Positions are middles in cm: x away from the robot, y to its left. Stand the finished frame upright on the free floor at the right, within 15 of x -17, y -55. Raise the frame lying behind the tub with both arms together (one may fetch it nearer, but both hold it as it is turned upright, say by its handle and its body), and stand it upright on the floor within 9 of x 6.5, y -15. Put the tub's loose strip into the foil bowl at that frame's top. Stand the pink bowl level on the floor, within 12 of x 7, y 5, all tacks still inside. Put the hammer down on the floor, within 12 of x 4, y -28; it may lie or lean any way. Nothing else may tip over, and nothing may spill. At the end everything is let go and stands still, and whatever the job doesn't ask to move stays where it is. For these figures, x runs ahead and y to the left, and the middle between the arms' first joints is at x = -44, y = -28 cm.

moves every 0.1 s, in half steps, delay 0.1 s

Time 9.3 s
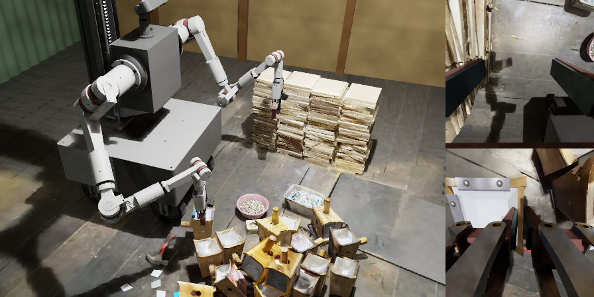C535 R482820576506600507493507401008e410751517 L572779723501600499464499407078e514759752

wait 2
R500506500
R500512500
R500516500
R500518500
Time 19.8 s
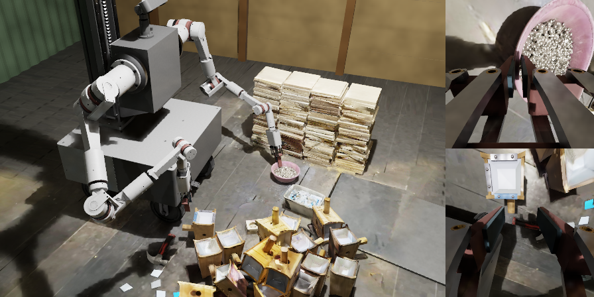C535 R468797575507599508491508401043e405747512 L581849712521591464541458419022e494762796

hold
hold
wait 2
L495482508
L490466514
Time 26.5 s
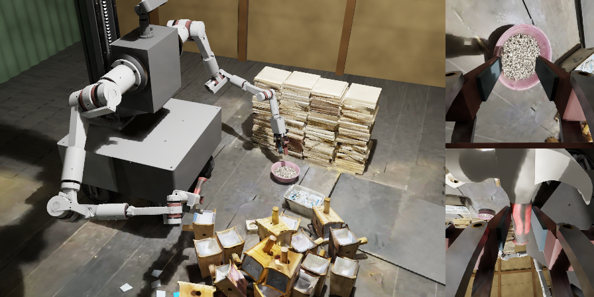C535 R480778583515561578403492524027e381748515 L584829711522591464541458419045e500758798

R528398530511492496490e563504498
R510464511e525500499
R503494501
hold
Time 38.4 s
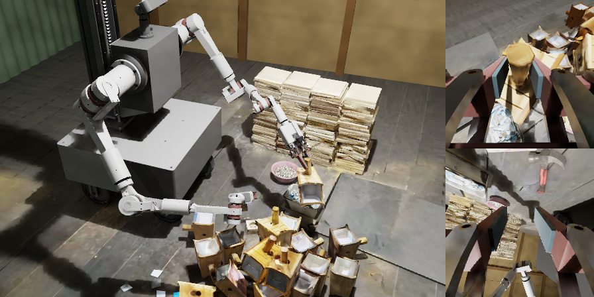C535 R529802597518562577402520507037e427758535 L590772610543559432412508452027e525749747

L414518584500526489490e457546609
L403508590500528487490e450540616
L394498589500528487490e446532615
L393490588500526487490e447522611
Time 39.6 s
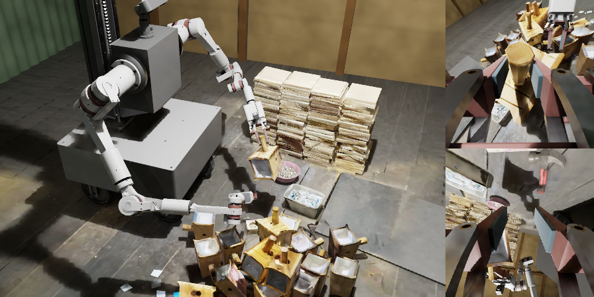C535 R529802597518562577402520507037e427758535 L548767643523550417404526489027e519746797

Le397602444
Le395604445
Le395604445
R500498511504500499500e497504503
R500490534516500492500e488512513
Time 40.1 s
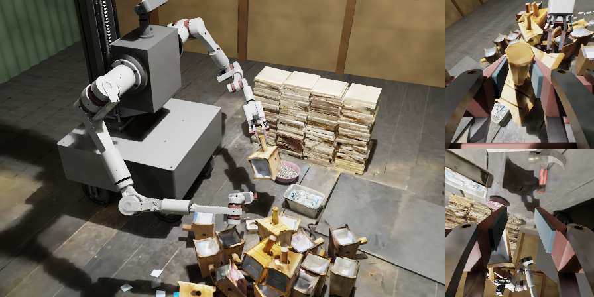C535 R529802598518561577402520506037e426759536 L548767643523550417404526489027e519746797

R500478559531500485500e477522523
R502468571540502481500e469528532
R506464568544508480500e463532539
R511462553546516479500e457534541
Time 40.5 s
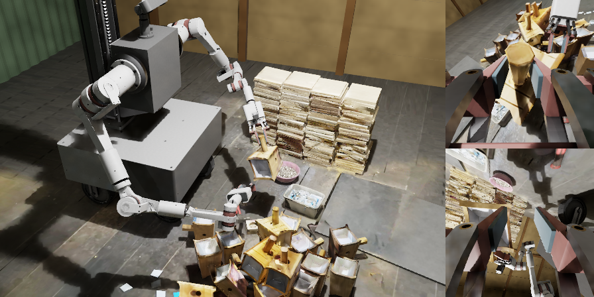C535 R530795612527534590406531516037e421764541 L548767643523550417404526489027e519746797

R514468533542520481500e457530539
R513476519535522485500e462524535
R513486506526520490500e468518529
R506494500515512495500e483510519
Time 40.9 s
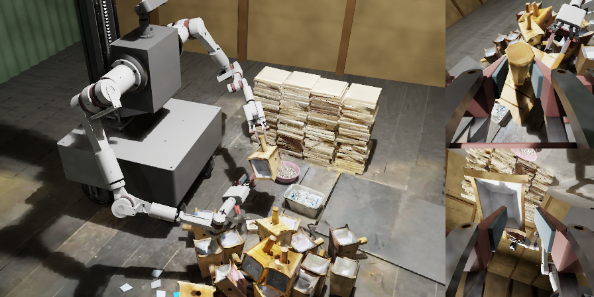C535 R533789616544505590415536539037e414769548 L548767643523550417404526489027e519746797

Re495504508
hold
hold
hold
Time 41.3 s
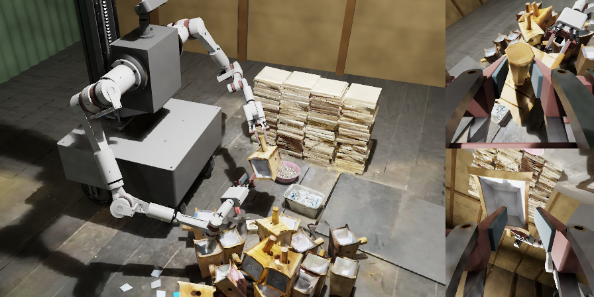C535 R533789616545503589416535542037e411770551 L548767643523550417404526489027e519746797

hold
R500504511503504501500
R500506523506508500500
R498504518504504499500
R500502517504504499500
R503502525506508500500
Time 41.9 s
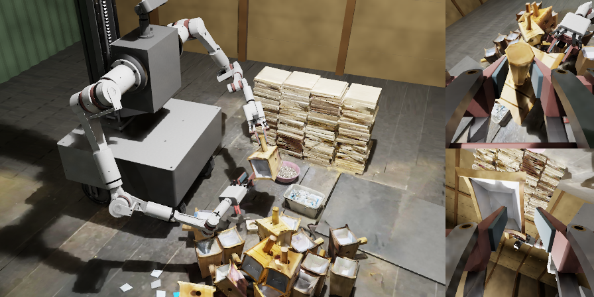C535 R534790619550500587419535547037e409772555 L548767643523550417404526489027e519746797

R500504530508508499500
R499504520506504498500
R505502519
R512500521
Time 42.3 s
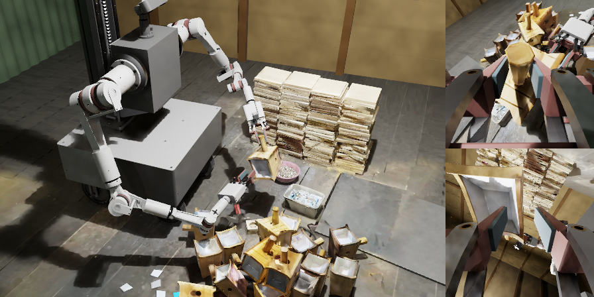C535 R534790625553496585421533551037e407773559 L548767643523550417404526489027e519746797

R513498523500502500500
R509498518
R508500516
R514498521
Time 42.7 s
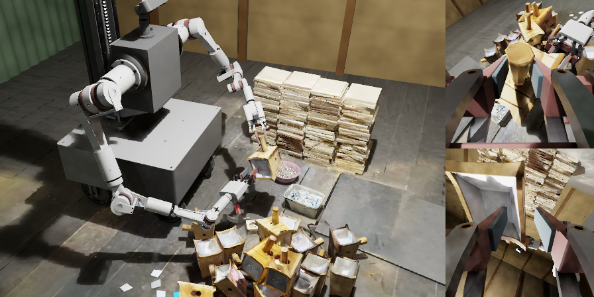C535 R536790628554495584421532552037e409774562 L548767643523550417404526489027e519746797

R515498524
R511498517
R505498507
hold
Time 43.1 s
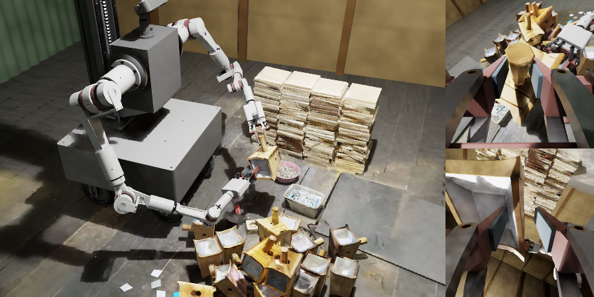C535 R538790632554495584421532552037e410774564 L548767643523550417404526489027e519746797

R500500500500500500463
R500500500500500500463
R500500500500500500476
R500500500500500500491
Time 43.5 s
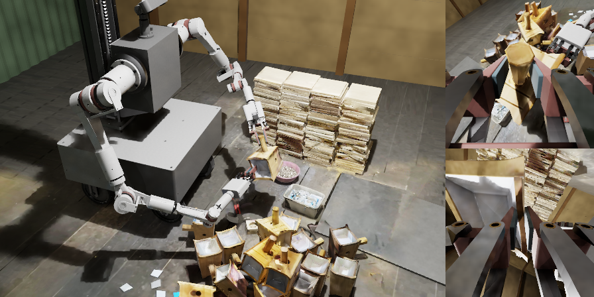C535 R538790632554495584421531553009e410774564 L548767643523550417404527490027e519746798

R500500500500500500491
R500500500500500500491
R497498499491500503491 L501504508495498504507
R495496498483498506491 L501506515488496507500
R490494497477496506491 L499510520484496508500
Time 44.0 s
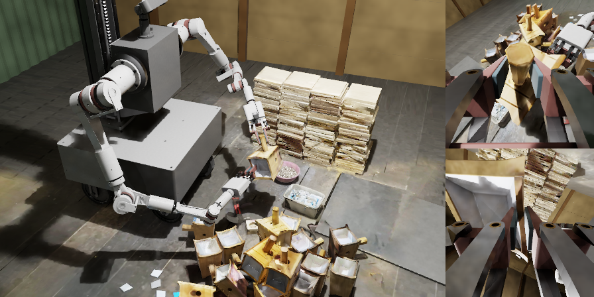C535 R538789632554501584420532551009e409773560 L548767644523547415404523486027e516746800

R490492497471496508492 L497518527483496512500
R493492498477496506492 L499512522486496509500
R493494498477496506492 L499514520486496507500e451518524
R493492498473496508492 L497518520481496511500e446518528
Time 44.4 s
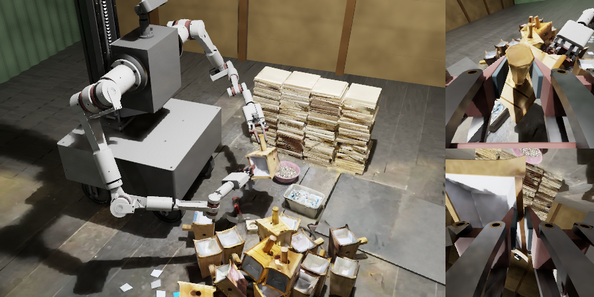C535 R537788633551521584416534542009e410770549 L548768648523537410403514481027e507749807

R495488498479496506492 L497520520486496509500
R497492497479496506492 L496520518488496509500
R494490500473494508492 L497520520483496511500
R496492499479496506492 L496520518486496509500
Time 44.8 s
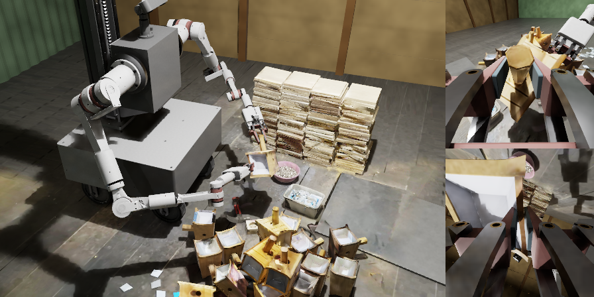C535 R535787633546539580412534533009e416765540 L547771652523526406403502477027e498751811

R498490501478496504492 L496522518488496509500
R495490504473494508492 L496520518483496511500
R498490501479494506492 L495522517486498509500
R499488503478496504492 L495524517488498509500
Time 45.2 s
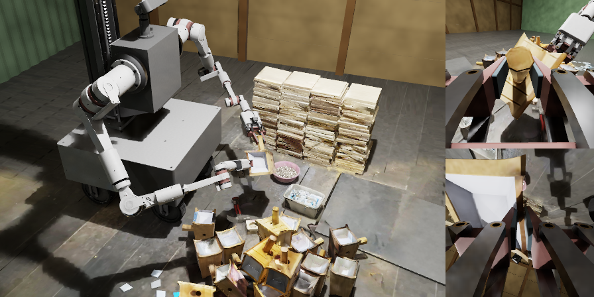C535 R534785633540554574409534525009e425759535 L546773655524516404404493475027e492753814

R498488505474496505492 L495524517484498510500
R498490505479494506492 L495524515486498509500
R498490507479494506492 L496524512486498509500e478510497
R498490507473494508492 L494524513483498511500e477514496
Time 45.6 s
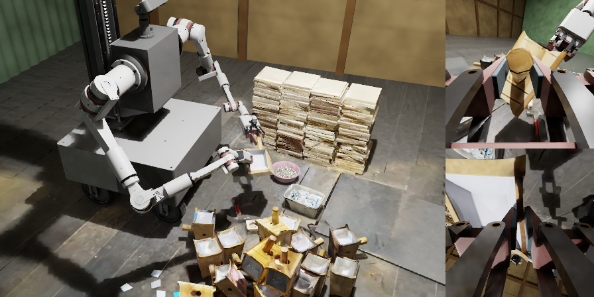C535 R533784634535568564407531517009e436753534 L546777659524506403405482475027e489753815

R500488506476494504492 L494526513486496509500
R499490509478494504492 L493526511486498509500
R497492510475494507492 L493526511484498510500
R500490511479494506492e550488544 L495526510486498509500
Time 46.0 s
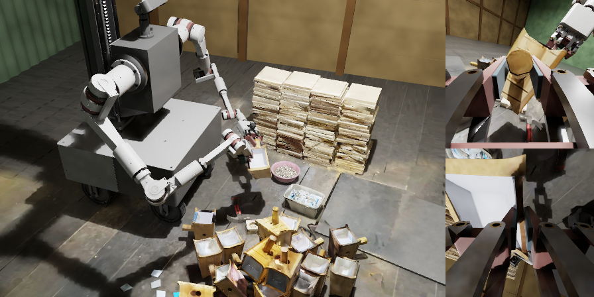C535 R532783636528582551404527508009e449747538 L544782661526496404407472476027e486756813

R502488512479494506492e548494555 L492522507484498510500
R497492516477494508492 L492528507483498511500
R497492514479494507492 L493528509486500509500
R498492511479494506492e539490556 L493522505488500509500
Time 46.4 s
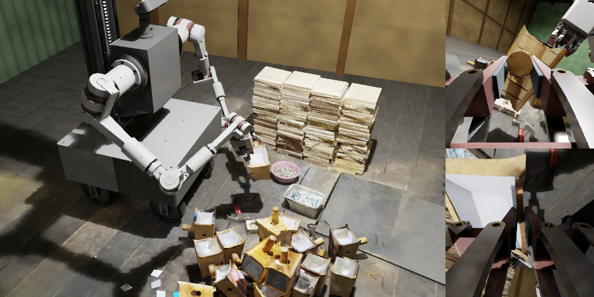C535 R531782637521590537402522502009e459743548 L542786663528486405410462479027e484759810

R500494511479494506492e535498566 L492522503486498507500
R498494518483496506492 L492522503486498507500
R498494511487496505492 L494518502491500505500
R499496509489496504492e516498545 L496514499493500505500
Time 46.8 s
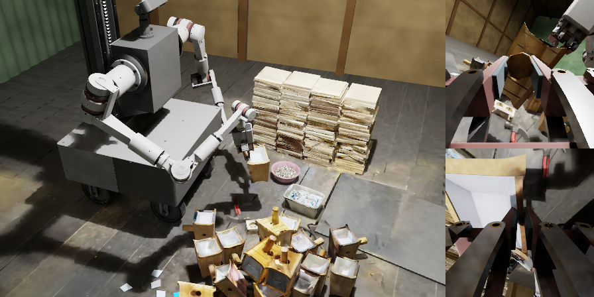C535 R531782639516596524402517496009e467741558 L541790664529478407412455483027e483762806

R499498509487496505492e513504555 L494514500491500505500
R497498514487496505492 L494514502491500505500
R498496511489496504492 L496514499491500503500
R498498507491496503492 L496512499492498503500e485516478
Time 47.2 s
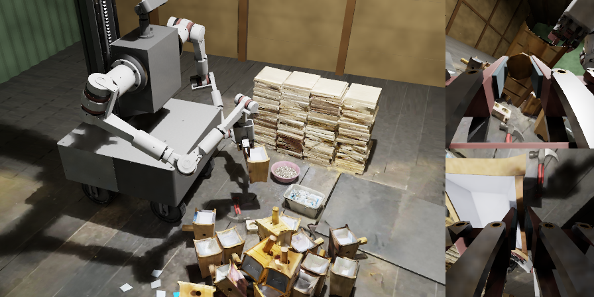C535 R531781640512598515401513493009e470739566 L540792665530472409414450487027e482764802

R500498506492496503492e502508542 L496510499495498504500e483514483
R499498504492498503492e497512546 L496510501494500502500
R498496511494498502492 L497510499494500502500
R498500507492498503492 L497510499496500501500
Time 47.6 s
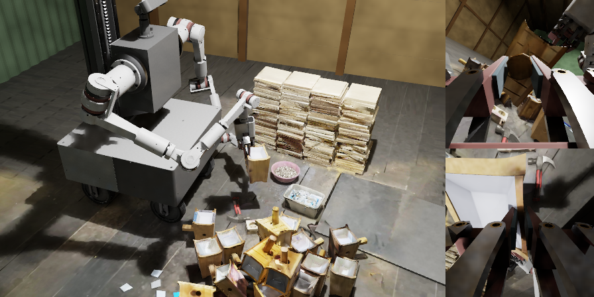C535 R530782641510599509401510491009e472739573 L539794665531469410416447489027e480766798

R499498504492498503492 L497506499496500501500
R499498504494498502492e500504530 L497506499496498501500e485510488
Re494510532 L496506499496500501500e484510486
R498500505499498503492
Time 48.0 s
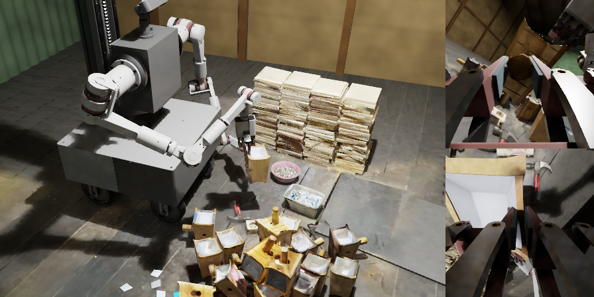C535 R531781641509600504401509490009e473738577 L540794664532466412417445491027e480768796

R499496503 L500500500502498499536
R501492502 L500494500502498499536
R500490500e496506512 L500488500499500498526
R500486500e495508515 L500488500501500497508
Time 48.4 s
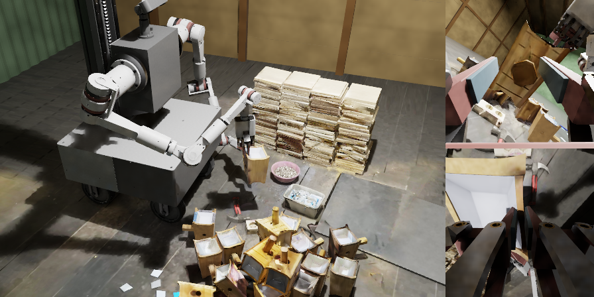C535 R531780641507600504401508488009e472738579 L539794664532467411417445491061e479768796

R499492503 L500494500
hold
hold
hold
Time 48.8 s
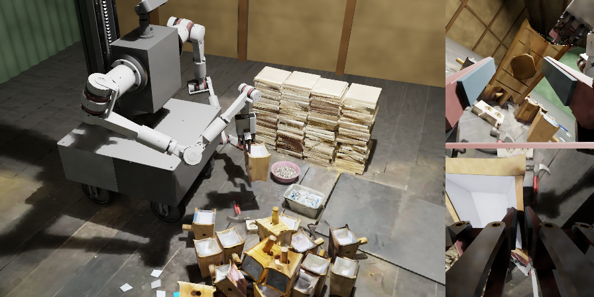C535 R531778641508600503401508489009e472738581 L539793664532467411417445491061e479768797

hold
L499500503e495500504
L500494506507504502500e486494520
L503486514515508505500e476484545
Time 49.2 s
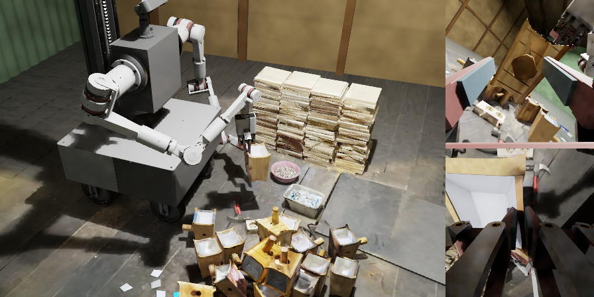C535 R531778641508600503401508489009e472738581 L540792665531469410417444490061e477766800

L510478526521508505500e471476560
L519476540529506502500e467468567
L529472551533500498500e466464570
L542464557533494497500e468462565
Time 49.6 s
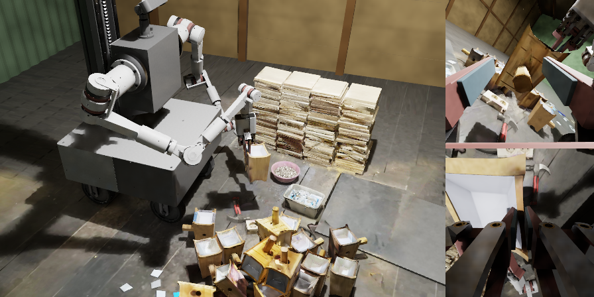C535 R531778641508600503401508489009e472738581 L544788672528490405419445482061e471761811

L544460556528490496500e475464554
L537466550521490494500e482470543
L524474530511494496500e490482525
L508488510e495492510
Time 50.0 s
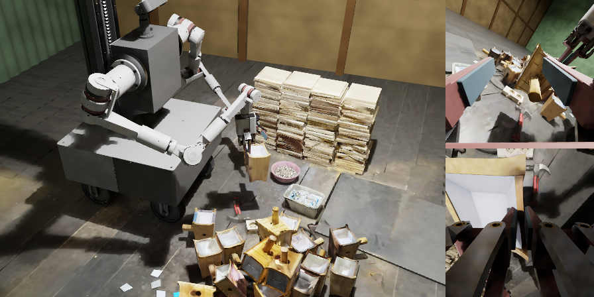C535 R531778641508600503401508489009e472738581 L552781682534504406419451468061e467755820

hold
hold
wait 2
R503504503500498500492e498502501
R508514510500490500492e499502504
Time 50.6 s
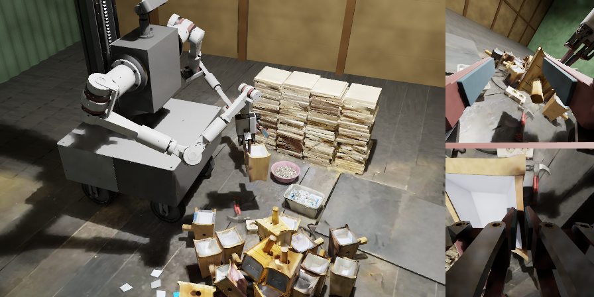C535 R531778641507600503401508488009e472738581 L552780682534504406419451468061e466754821

R516528515501482502492e499502509
R522542520503476501492e500500513
R525552523503470501492e500500517
R530562523501466504492e500498523
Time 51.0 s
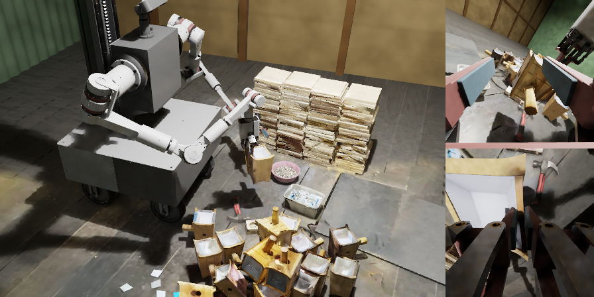C535 R536787645506600506405508470009e472739584 L552780682534504406419451468061e466754821

R530570523501464502492e501498527
R528574518500464500492e500500523
R526576514500464500492e501498525
R524576508500464500492e501498525
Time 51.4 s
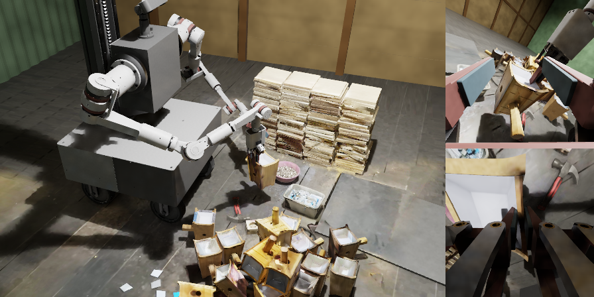C535 R543802649504600508418508444009e472738589 L552780682534504406419451468061e466754821

R519570506500466500492e501498525
R515562499497472499492e499498522
R515552499497476499492e500498519
R509538497497484499492e500498513
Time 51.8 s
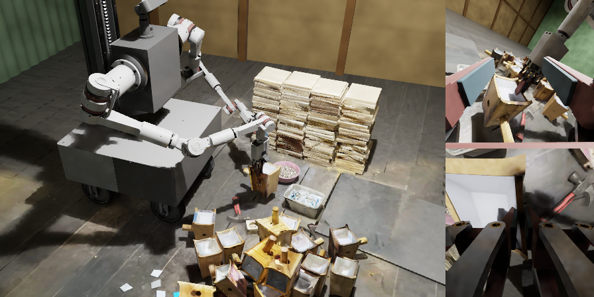C535 R546816650503600508433508426009e472738593 L552780682534504406419451468061e466754821

R503522497499492498492e498500505
R500508500e499500503
hold
hold
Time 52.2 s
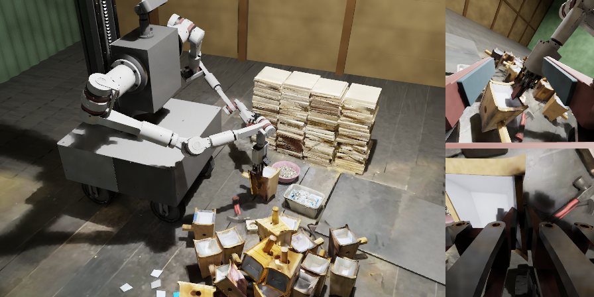C535 R546819650503600508436508424009e472739594 L552780682534504406419451468061e466754821

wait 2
R500508500
R500514500
R499518498
R499520498
R500522500
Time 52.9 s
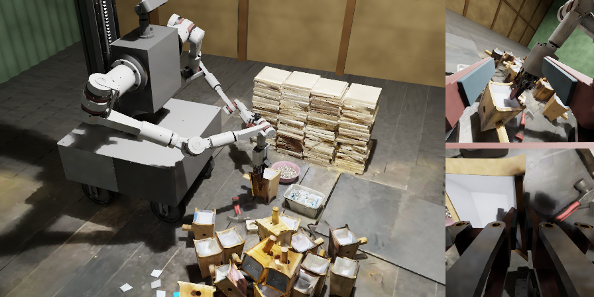C535 R547822649504600508436508424009e471739595 L552780682534504406419451468061e466754821

R500524500
R498514501
hold
R500500500500500500526
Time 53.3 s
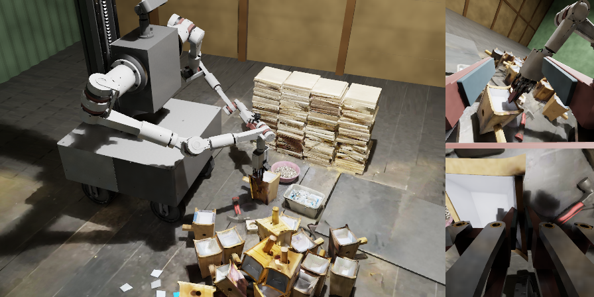C535 R547826649503600508436508424009e471739596 L552780682534504406419451468061e466754821

R500500500500500500526
R500500500500500500521
R500500500500500500505
hold
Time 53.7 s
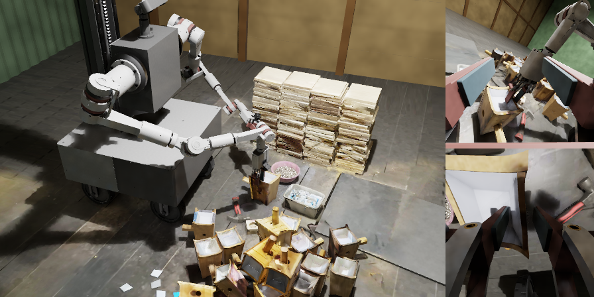C535 R547826650503600508436508424033e471739595 L552780682534504406419451468061e466754821

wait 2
R499476498
R499454496
R495434481
R492422467
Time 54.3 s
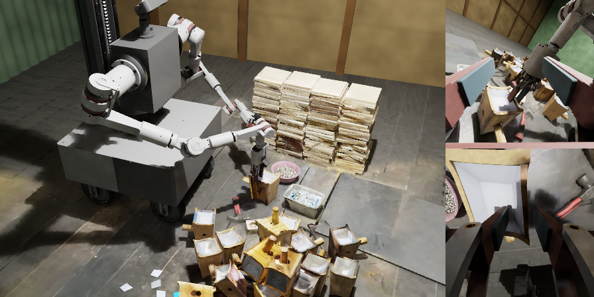C535 R545817650502600509437509423033e471740592 L552780682534504406419451468061e466754821

R489418451e497506452
R481416435e493510445
R477418432
R480418428
